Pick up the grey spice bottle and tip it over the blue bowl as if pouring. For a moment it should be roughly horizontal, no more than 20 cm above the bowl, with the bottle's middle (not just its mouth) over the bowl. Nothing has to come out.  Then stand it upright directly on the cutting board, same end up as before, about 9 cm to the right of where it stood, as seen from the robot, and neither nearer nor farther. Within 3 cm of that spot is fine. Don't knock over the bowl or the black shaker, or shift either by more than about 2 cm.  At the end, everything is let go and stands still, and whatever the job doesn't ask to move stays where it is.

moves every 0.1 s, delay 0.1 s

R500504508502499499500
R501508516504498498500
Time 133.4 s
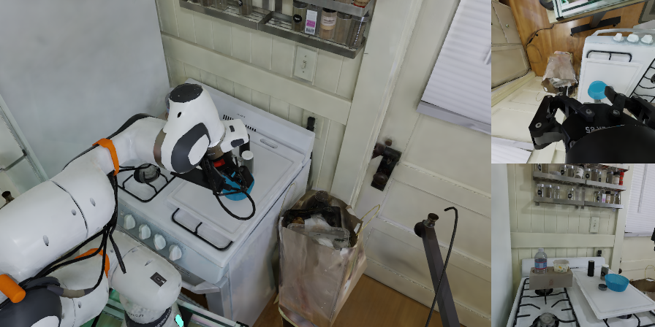C548 R492708416523597508416516552087e409639311

R501514529507496498500
R501519539510495498500
R500521542510495499500
R500523544511496500500
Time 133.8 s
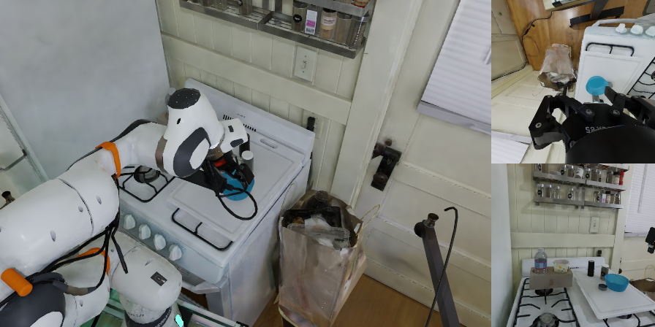C548 R493711423526595516415515550087e411637312

R500524546512496501500
R501523545512496501500
R501524545512497501500
R502525546512497502500
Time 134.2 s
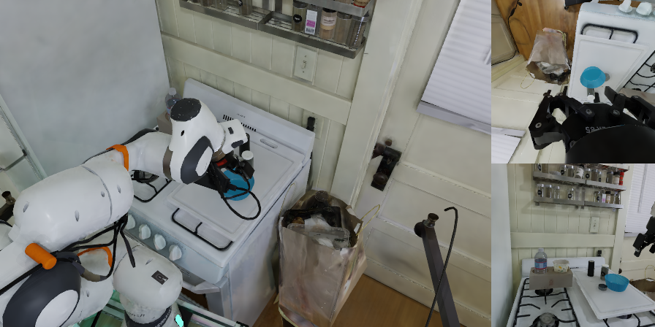C548 R493718436527592528412511547087e417632318

R502524545511498502500
R503525545511498501500
R504526546511499500500
R504526544510499500500
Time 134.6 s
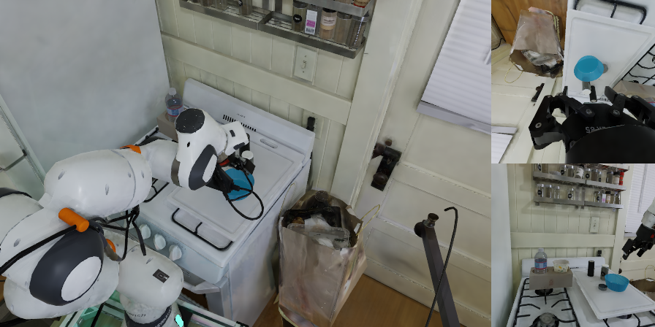C548 R494724448526588539411507545087e424626328

R505528543510500500500
R505527541509501500500
R506525538508501500500
R506521534507501500500
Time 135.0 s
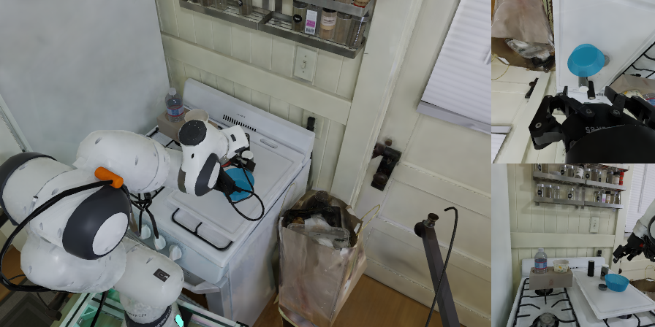C548 R494731459527583548411503545087e432622342

R507517530506501499500
R508513526505502499500
R509511521504502499500
R509508518503502500500
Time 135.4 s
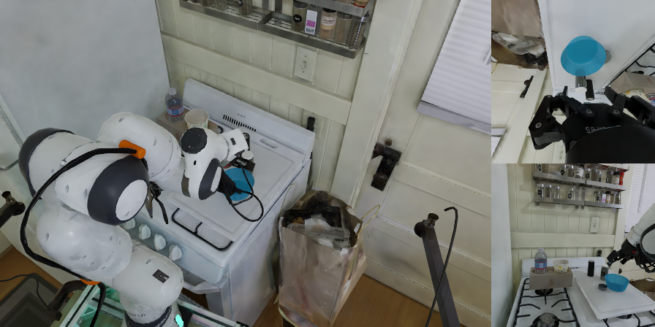C548 R494737465528581552410502545087e437620354

R509506516503502500500
R509505515504502500500
R508505514504502499500
R508506513504502499500
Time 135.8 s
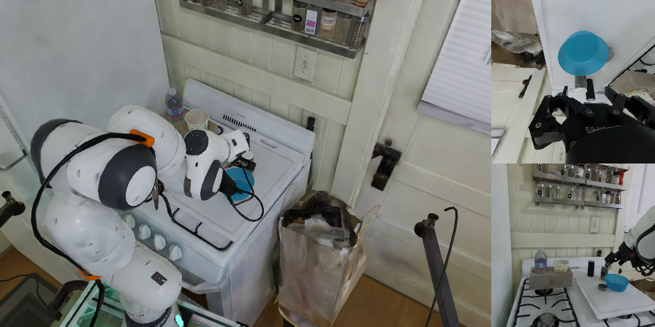C548 R495739468528579554411501545087e439621360

R507504511
R508502509
R508499507
R508497506
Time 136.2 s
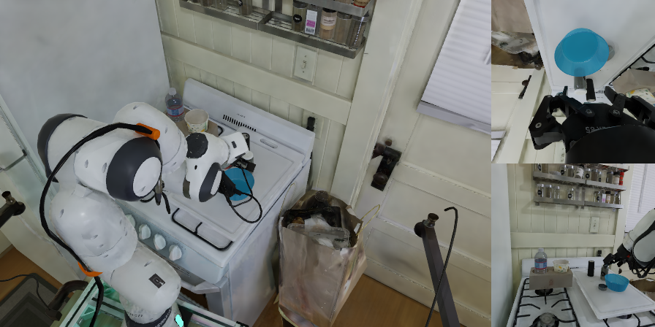C548 R495741470529578555412499547087e440621364

R507497505
R507497505
R505498504
R504500503
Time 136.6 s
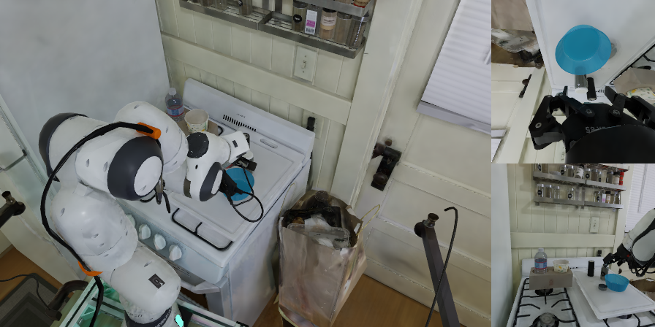C548 R497741471529578556412500547087e440621365

R502500502
hold
hold
hold
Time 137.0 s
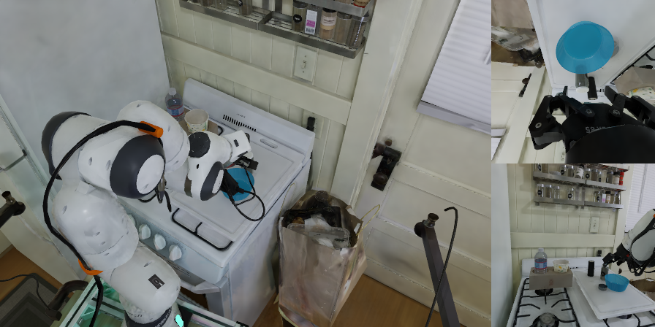C548 R498741472530577556412500547087e441621366

hold
hold
R504511508500500500487
R508520515500500500487
R511527521499500501491
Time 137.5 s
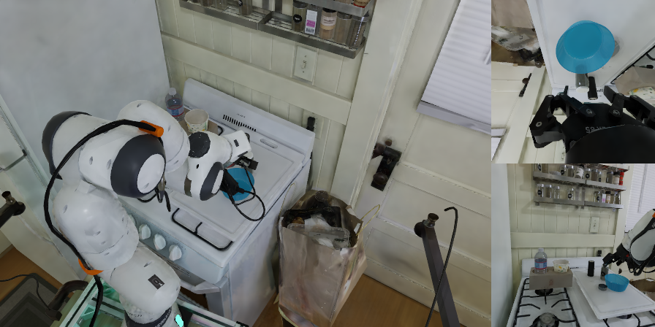C548 R498741472530577556412500547079e442621367

R510525519
R511524518
R510520516
R509517515
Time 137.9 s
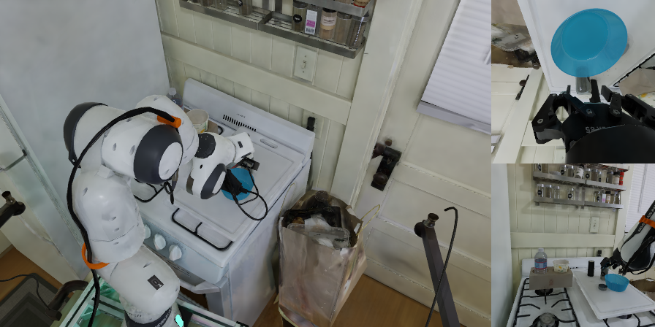C548 R500748476529578555412500547074e447624376

R507515514
R505513512
R503511511
R502509510
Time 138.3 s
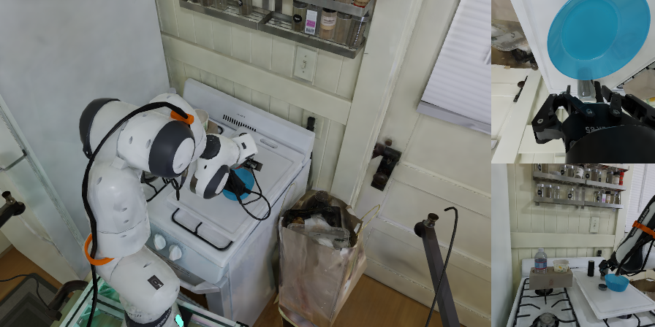C548 R503752479529578555412500547074e452626381

R502508509
R501508509
R500506508
R500504506
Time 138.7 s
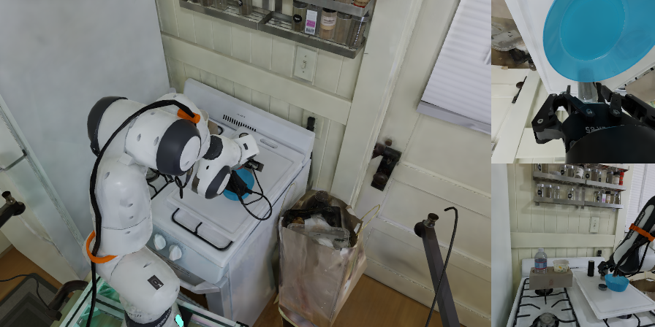C548 R504755481529578555412500547074e454628384

R499502505
R499500504
R499500503
R498500502
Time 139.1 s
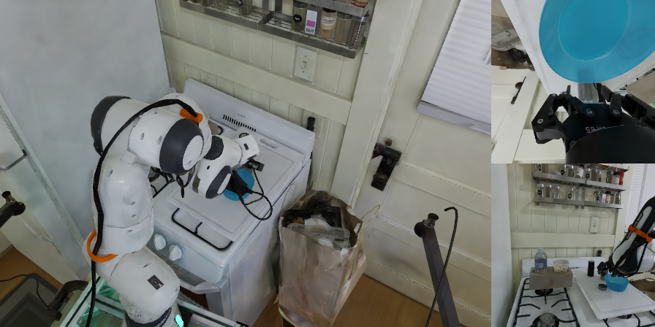C548 R504756482529578555412500547074e455628385

hold
hold
hold
hold
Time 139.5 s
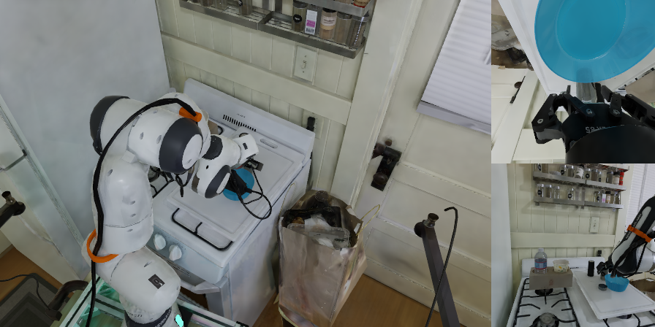C548 R503756483529578555412500547074e454628386

hold
hold
hold
hold
R500499500500500500460
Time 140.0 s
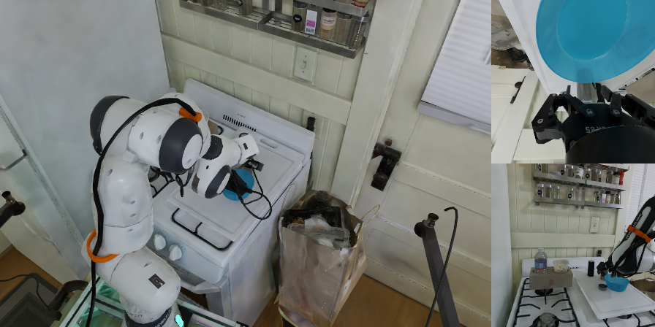C548 R504756483529578555412500547074e454628386

R500499500500500500460
R500499500500500500460
R500498500500500500460
R500498500500500500460
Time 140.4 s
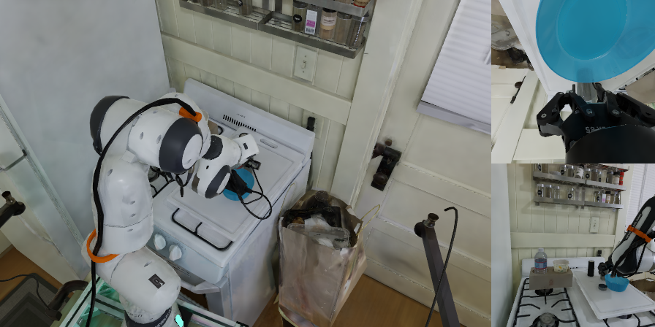C548 R504756483529578555412500547048e454628386

R500498500500500500460
R500498500500500500460
R500498500500500500460
R500496500
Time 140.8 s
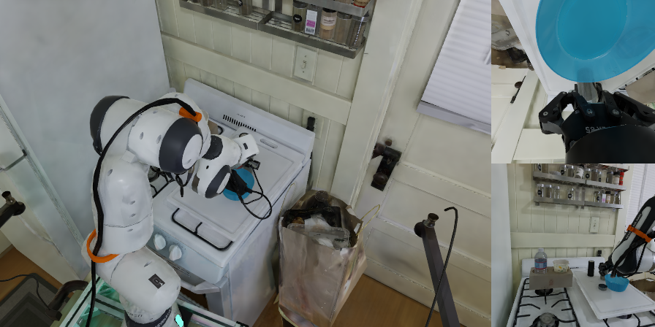C548 R504755483529578555412500547043e454628386

R500495500
R500487500
R499479499
R499470498
R498463496
R496460493497500502490
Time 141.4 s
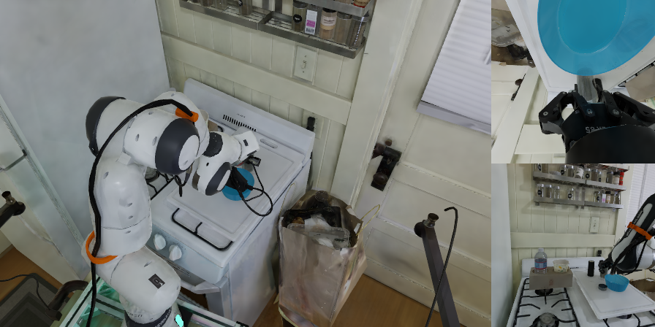C548 R504751484530577556412500547043e452627383

R495459490494500504490
R492463483488500507490
R490466478483501510490
R488473471479501511490
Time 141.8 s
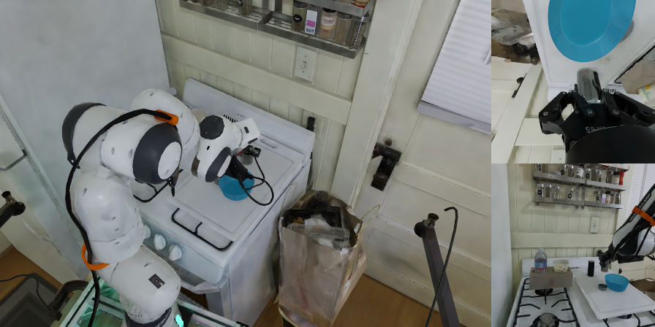C548 R503741482526582551411500546043e446623374

R487479466477502512490
R488488463475502512490
R491495463475502512490
R494500465474502511490
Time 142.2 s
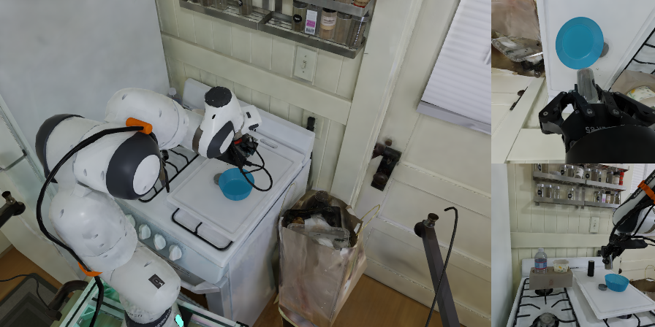C548 R497736475514594531411498545043e439621365

R496502467474503511490
R498503471473503511490
R500504474473503511490
R502505478473503511490
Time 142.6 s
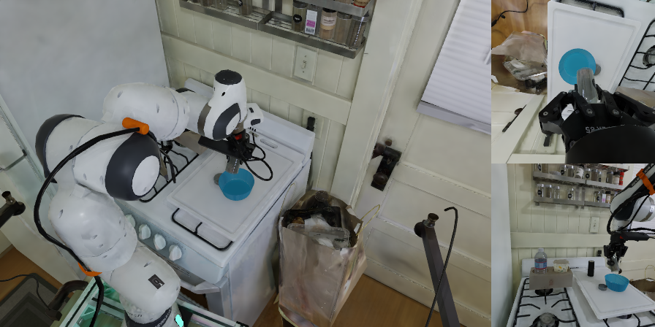C548 R492736465499600504410498544043e441621366

R504506481474503510490
R508506486479503507490
R509505488479503507490
R508503487478503507490
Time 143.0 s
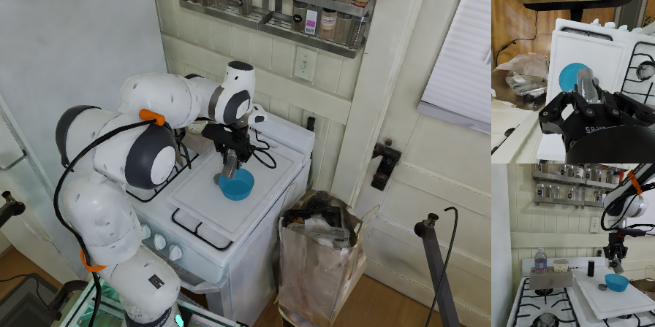C548 R490737461490598486411497545043e445623373

R509501488481503506490
R509501489479503506490
R509501488476503507490
R509500489473503509490
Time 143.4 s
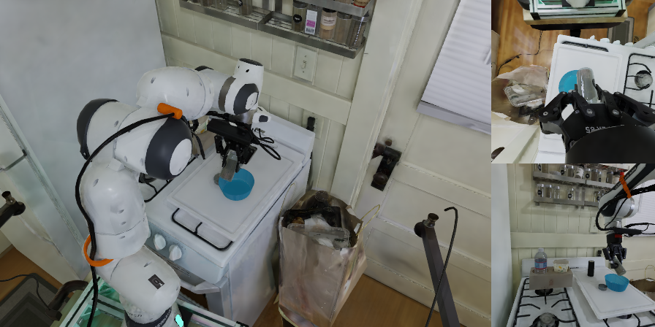C548 R489737458480593470411496545043e452626381

R510500492471502510490
R511501496471502510490
R511501498470502509490
R511501500473501507490
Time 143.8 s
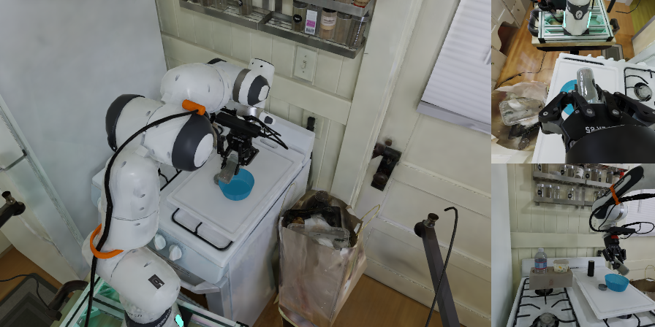C548 R487737455467578446411494546043e461635394

R512500500475501506490
R513499500482501502490
R513497500488501499490
R513494498492501496490
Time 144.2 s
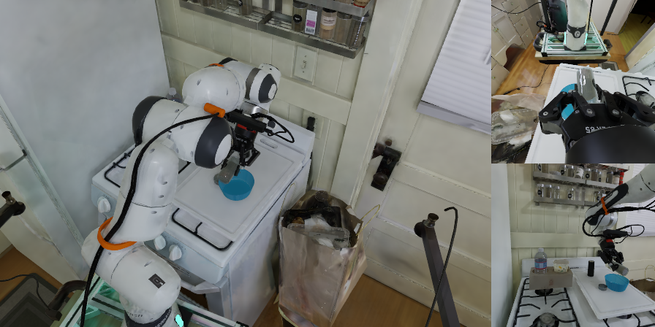C548 R487739456462566435411494546043e467644404

R511491496494501495490
R510490494494501495490
R510492493494502495490
R508495495495501496490
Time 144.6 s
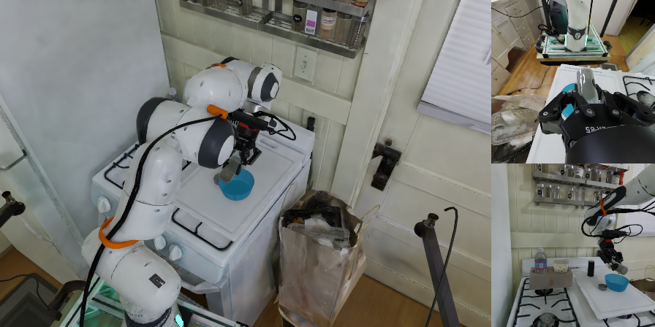C548 R489738456462564433411496546043e469647406

R505499497497501498490
R503501499
hold
hold
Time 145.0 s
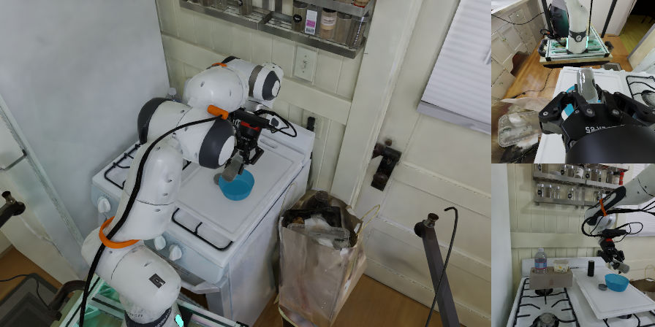C548 R491737455463563431412500547043e469647406

hold
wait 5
R499500499505500497490
R500500500510500495490
R501500501517500491490
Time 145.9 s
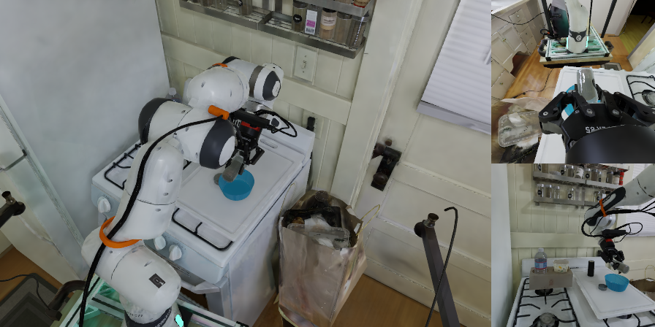C548 R491738456464564432412500547043e469647406

R500499499522500488490
R501497496525500487490
R502496493526501486490
R505497492527501487490
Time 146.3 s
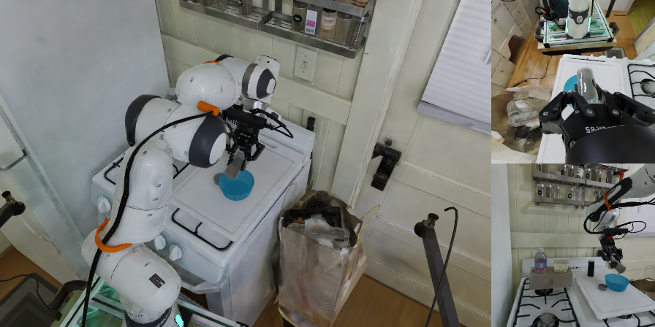C548 R493738460472579445412501547043e464639399

R508498492527502487490
R510500494527502487490
R512500497527503487490
R515501500527503487490
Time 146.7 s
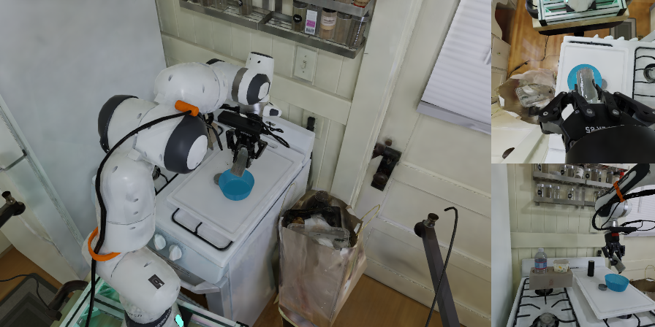C548 R498736463484593467413503549043e456629386

R517500502527503487490
R520501503527503487490
R523501505527503487490
R525502505526503486490
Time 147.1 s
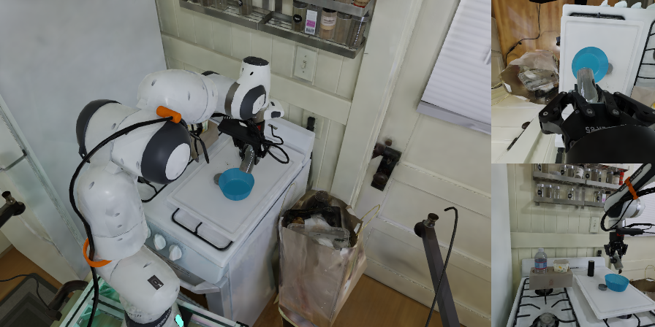C548 R506736467498600492415502553043e450624377

R526503506526503485490
R525507506525503485490
R524510505525503485490
R522515503525503485490
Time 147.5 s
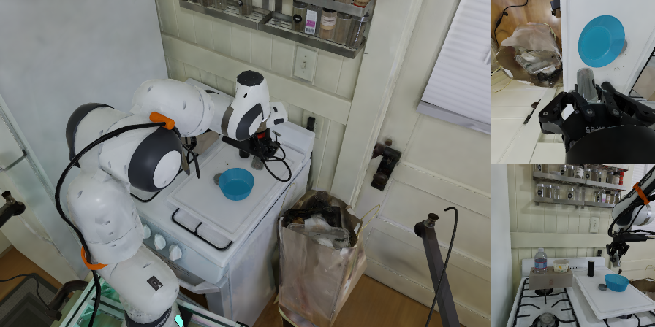C548 R515737473513598517417501556043e448623372

R520519501524503484490
R515526498523502484490
R511530497522501485490
R505525496516501489490
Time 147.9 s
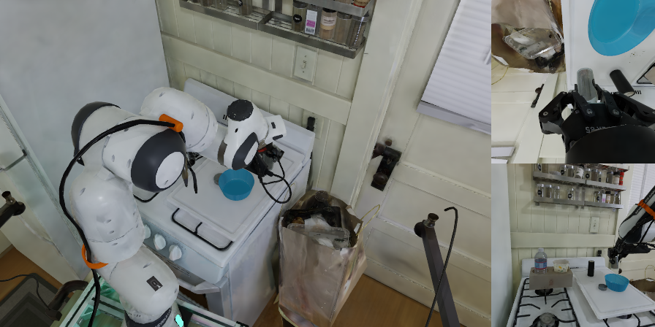C548 R522742475529587539418501558043e450624374

R500523497511501493490
R498517499508500494490
R500512498507500495490
R502510495505500496490
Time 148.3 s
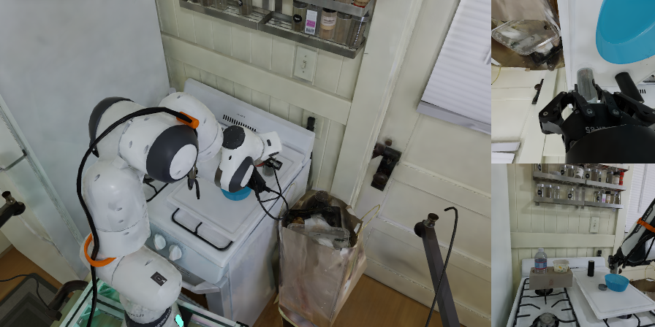C548 R522750476534581548419500558043e454627381

R502509493504500497490
R501508493503500497490
R501507493503500497490
R501506493502500498490
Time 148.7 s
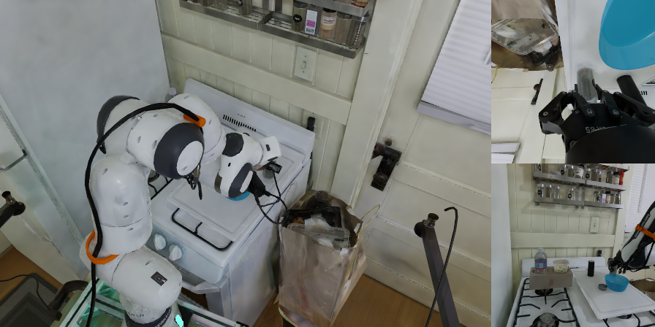C548 R523753476535579549419500558043e456628384

R501506493502500498490
R501505494502500498490
R501502494503500498490
R501501494502500498490
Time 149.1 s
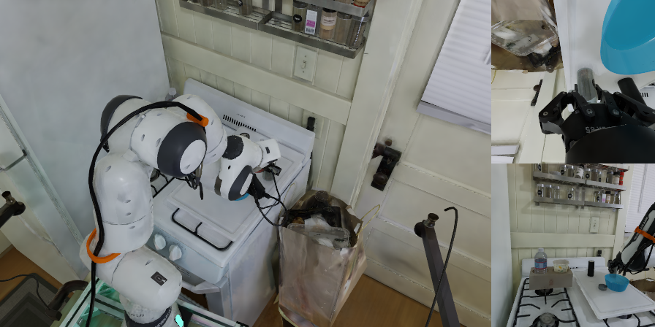C548 R523755476535579550419500558043e457629386

R501501493
R501501493
R501501493
R501501493
R501501493
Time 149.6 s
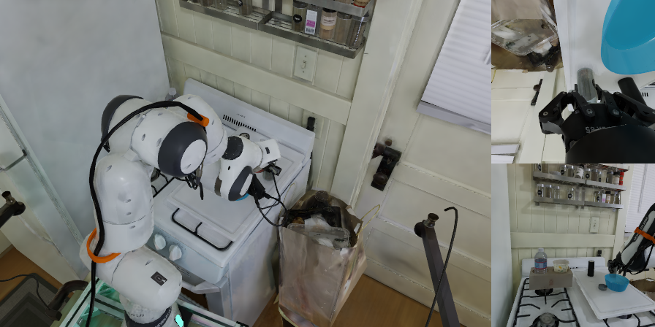C548 R523755476536579550419500558043e458629386

R500501493
R500501495
R499501497
R498501498
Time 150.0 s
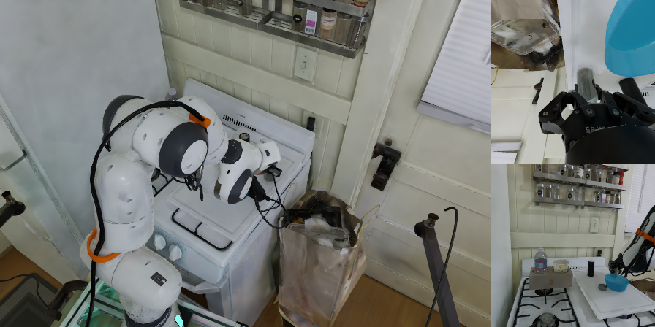C548 R523755475537578551419500558043e458630386

R498501498
R498501498
R498501498
R498501498
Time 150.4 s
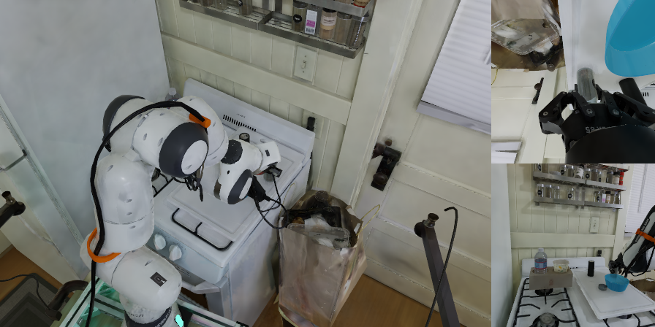C548 R523755475537578551419500558043e458630386

R498501498
R498501498
R498501498
R498501499
hold
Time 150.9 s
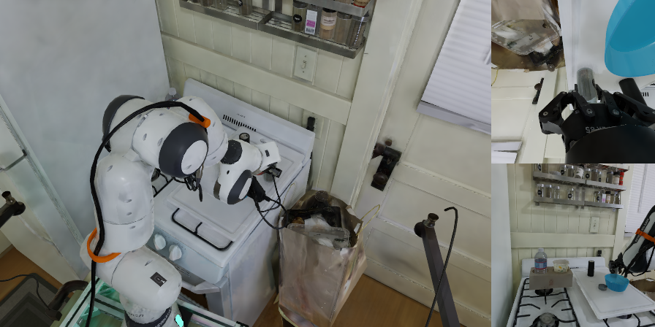C548 R523755475537578551419500558043e458629386

hold
R499501500500500500540
R499500500500500500540
R499500500500500500540
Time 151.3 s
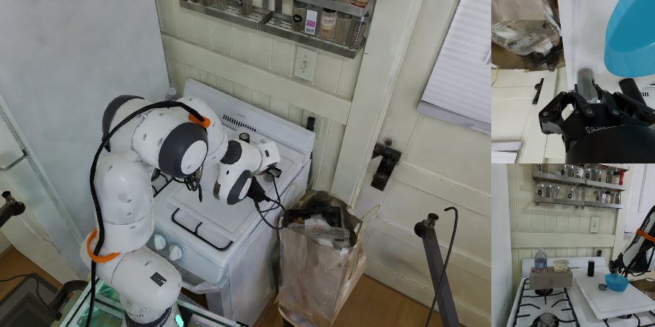C548 R523756474537578551419500558046e458629386

R500497502501500500536
R500486501501500499527
R497478497501500499519
R493462490501501499511
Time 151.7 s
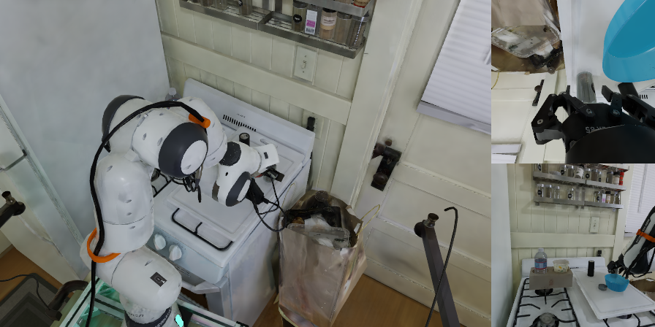C548 R522757473536578550419500558080e457629385

R487449485
R485442484
R484440485
R488455489
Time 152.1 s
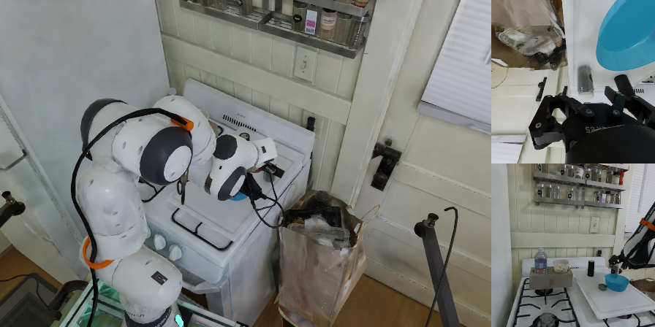C548 R520746470538578550419501559087e451625376

R492471493
R498485495
R502493497
R504495500
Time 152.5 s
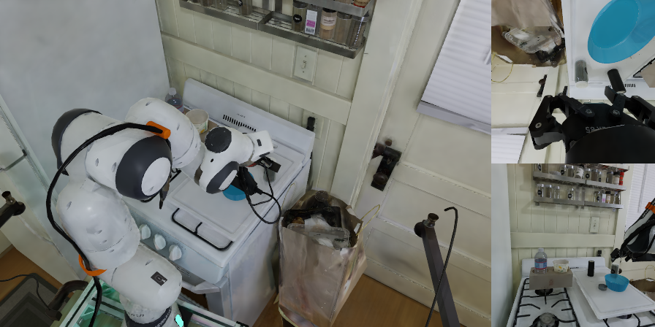C548 R517738467537578550419500559087e444621367

R503495502
R502495503
R502495503
R501496503
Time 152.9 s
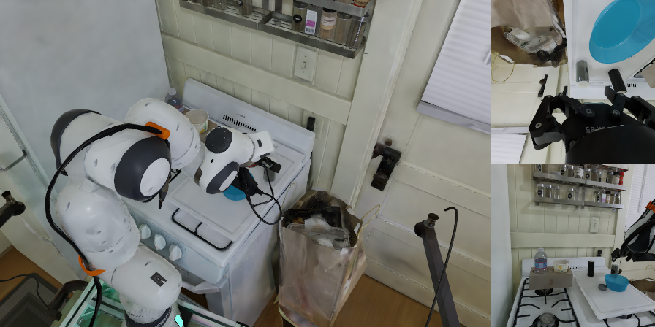C548 R517737467537578550419501559087e444621366

R502498503
R502499502
R501500502
hold
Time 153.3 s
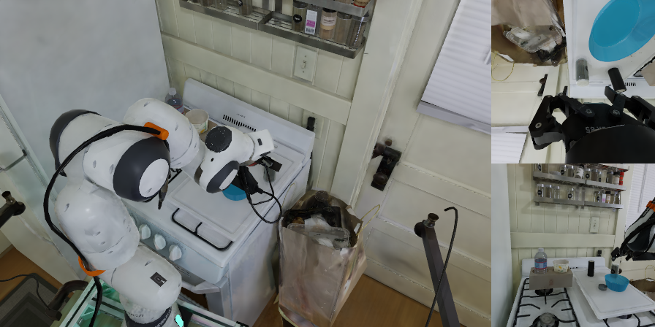C548 R518736467537578551419501559087e443621366

hold
hold
hold
hold
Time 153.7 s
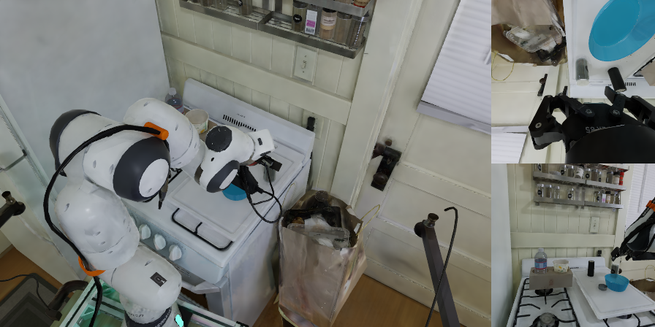C548 R518736467537578551419500559087e443621366

hold
hold
hold
hold
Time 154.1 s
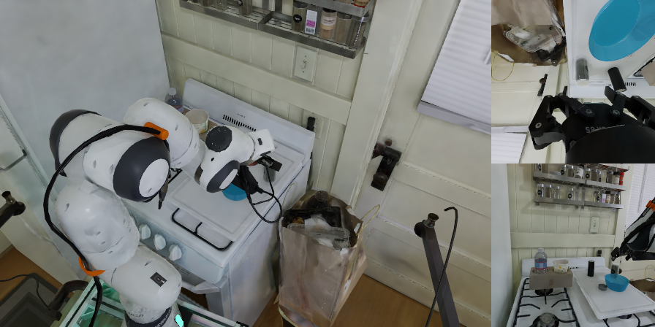C548 R518736467537578551419500559087e443621366

hold
hold
hold
hold
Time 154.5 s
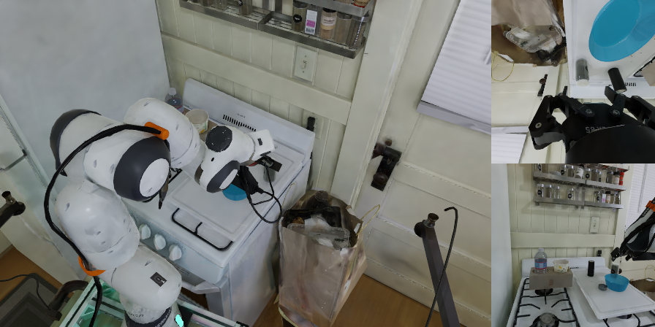C548 R518737467537578551419500559087e444621366

done
